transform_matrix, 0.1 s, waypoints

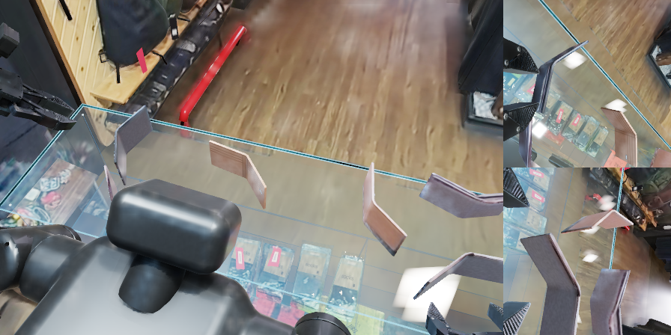R 264 -447 111, 75 31 -58, 37 -93 -2, 103. L 319 432 219, 44 -47 -76, -72 -70 1, 35. Camera -121 -193 852, 57 23 -78, 38 -93 0
right matrix: 0.547 0.365 0.753 0.264 0.198 -0.931 0.307 -0.447 0.813 -0.019 -0.582 0.111; gripper: 0.103
left matrix: 0.536 -0.718 0.443 0.319 -0.545 -0.695 -0.468 0.432 0.645 0.010 -0.764 0.219; gripper: 0.035

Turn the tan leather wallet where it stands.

left matrix: 0.457 -0.852 0.256 0.358 -0.739 -0.524 -0.424 0.345 0.496 0.005 -0.869 0.197; gripper: 0.034
